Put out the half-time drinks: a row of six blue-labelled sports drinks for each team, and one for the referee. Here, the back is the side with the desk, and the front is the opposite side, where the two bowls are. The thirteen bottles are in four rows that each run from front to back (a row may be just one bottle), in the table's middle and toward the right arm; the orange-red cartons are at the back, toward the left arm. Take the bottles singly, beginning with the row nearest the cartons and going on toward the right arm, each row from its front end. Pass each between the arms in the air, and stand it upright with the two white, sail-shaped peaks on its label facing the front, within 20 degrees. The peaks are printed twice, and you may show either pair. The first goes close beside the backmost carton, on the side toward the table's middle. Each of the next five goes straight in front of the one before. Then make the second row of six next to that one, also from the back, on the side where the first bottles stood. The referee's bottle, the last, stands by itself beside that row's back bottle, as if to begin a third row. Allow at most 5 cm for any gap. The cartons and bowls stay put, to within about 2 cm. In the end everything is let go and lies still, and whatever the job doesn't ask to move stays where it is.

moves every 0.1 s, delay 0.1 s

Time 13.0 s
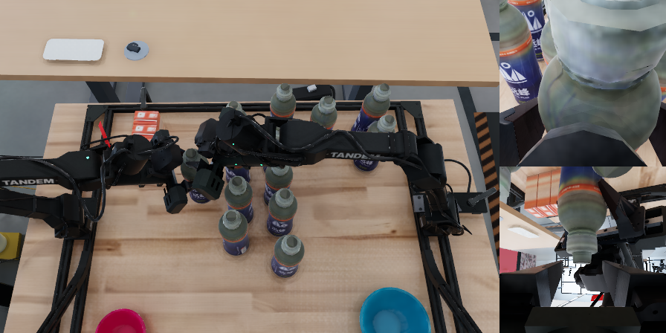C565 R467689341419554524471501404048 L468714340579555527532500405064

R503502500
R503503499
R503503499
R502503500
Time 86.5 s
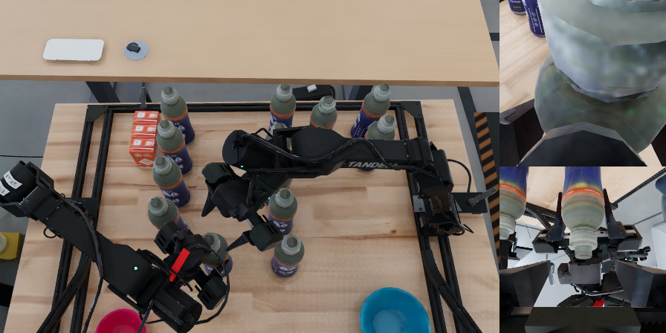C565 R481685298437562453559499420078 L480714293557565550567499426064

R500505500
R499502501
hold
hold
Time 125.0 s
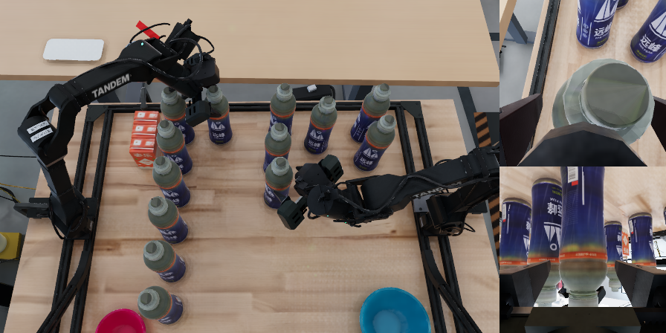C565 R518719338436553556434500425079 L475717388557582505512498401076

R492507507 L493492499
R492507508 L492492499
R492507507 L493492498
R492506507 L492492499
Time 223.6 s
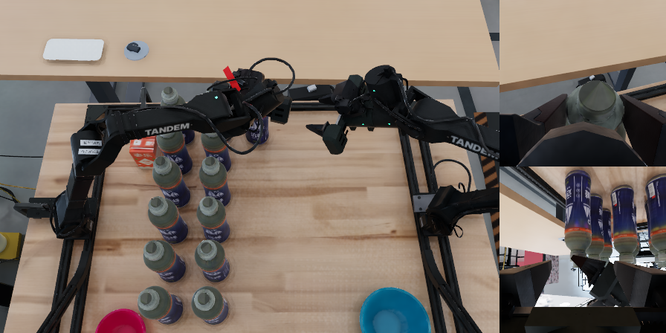C565 R534701372422552535459499409076 L503707391522558579596499473039

L500502500500500500508
L500504500
L499501497
L497496493
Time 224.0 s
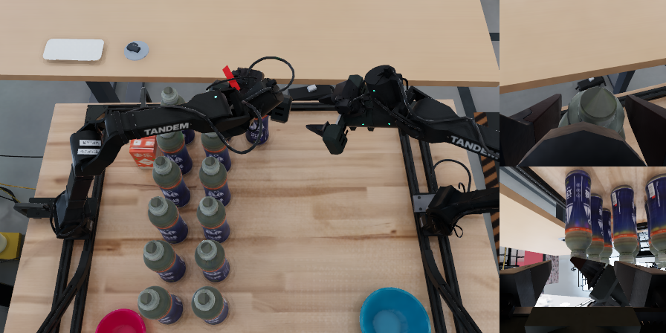C565 R534701372422552535459499409076 L503706391522557579596499473048

L498491491
L498491491
L498493492
L498493492
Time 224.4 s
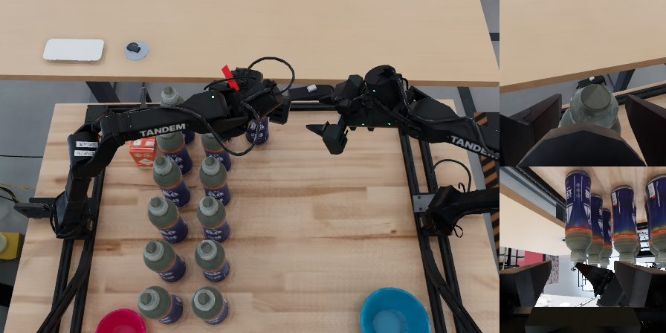C565 R534701372422552535459499409076 L502702388522557579596499473048

L498493492
L498493492
L498491495499500501532
L499489498499500501532
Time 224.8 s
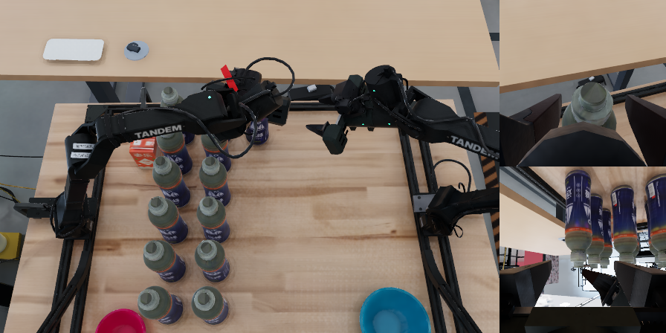C565 R534701372422552535459499409076 L501698385522557579596499473053

L500488499500501501521
L500490500
L501490499
L500489500
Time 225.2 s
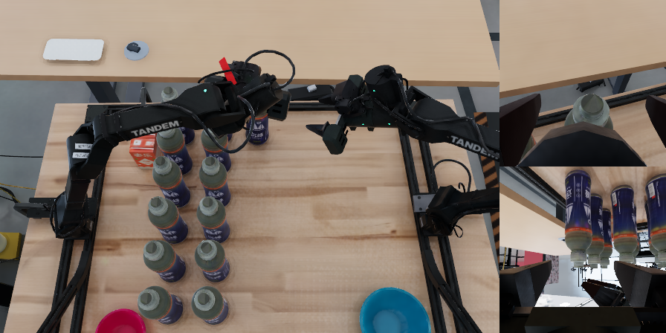C565 R534701372422552535459499409076 L501692385523557579596499473079

L500494500
hold
L501504500
L501503500
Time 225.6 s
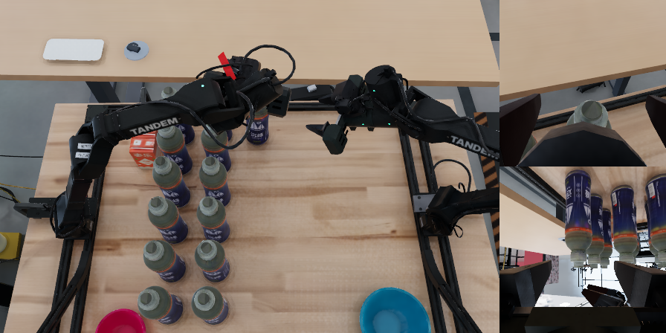C565 R534701372422552535459499409076 L501690385523557579596499473079

L501503500
L501503500
hold
hold
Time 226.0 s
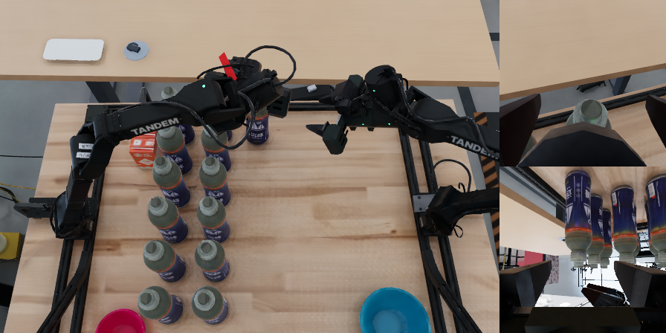C565 R534701372422552535459499409076 L501690385522557579596500473079

hold
hold
hold
hold
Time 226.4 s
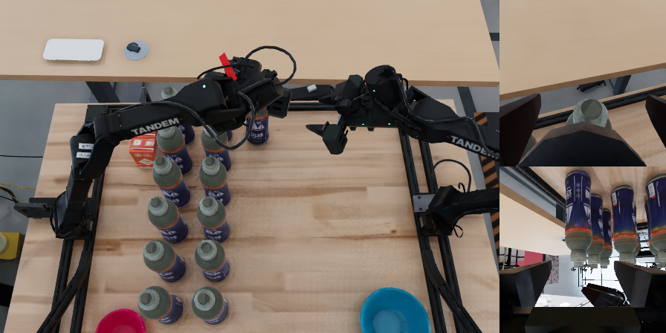C565 R534701372422552535459499409076 L501691385522558579596500473079

hold
hold
hold
hold
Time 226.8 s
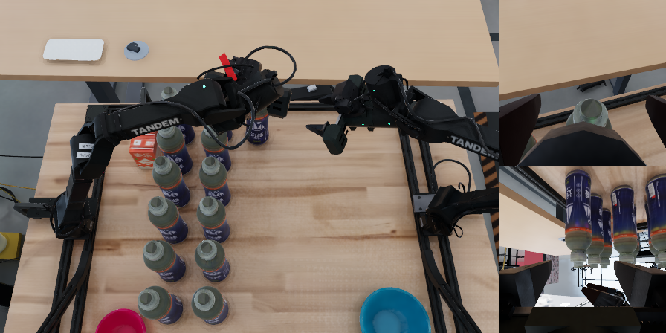C565 R534701372422552535459499409076 L501691385522558579596500473079

hold
hold
hold
hold
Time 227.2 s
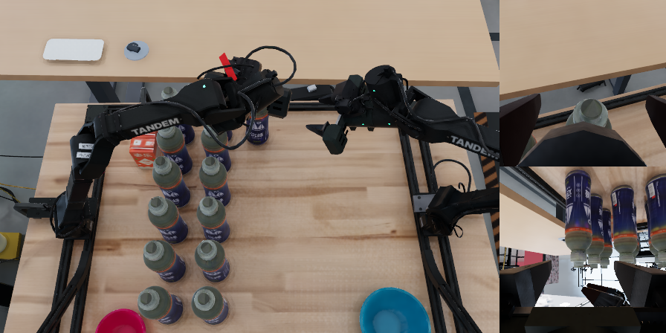C565 R534701372422552535459499409076 L501691385522558579596500473079

done
